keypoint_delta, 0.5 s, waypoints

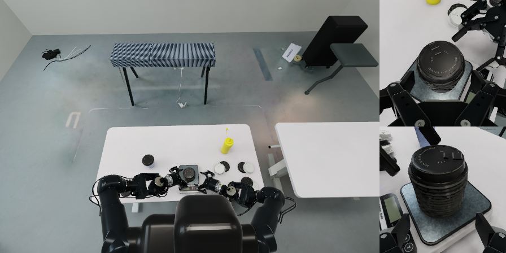R 63 1182 265, -75 51 42, 49 0 87, 86. L -16 1135 273, 62 70 36, 51 0 -86, 87. Camera 1252, 1 87 49, 100 -1 0

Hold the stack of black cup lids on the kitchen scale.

R614480483524540483529540490 L482564491530459515525459522
